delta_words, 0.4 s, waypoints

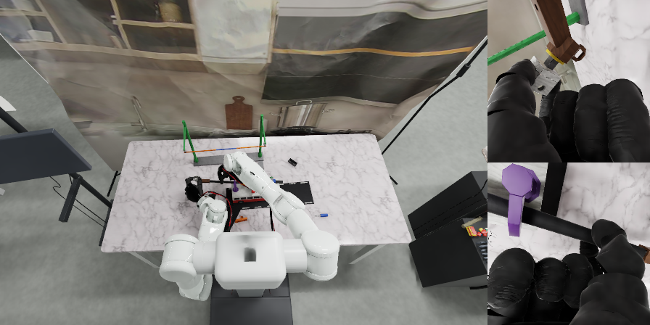R -155 1245 651, -55 64 -54, -9 -69 -72, 10, tips 10 -152 192, -3 -156 182, -12 -132 120, 20 -127 119, 24 -145 107. L -276 1213 654, 11 -3 99, -90 43 11, 20, tips -9 145 205, -5 166 192, -15 134 118, 3 130 110, 11 131 104. Camera 1382, -2 85 52, 100 2 0

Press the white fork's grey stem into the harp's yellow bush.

R right 1 down 1 tipaway 0 close 10t499500500i500500500r500500500 L right 4 down 6 tipaway 0 close 20t501501499i500500500r500500500
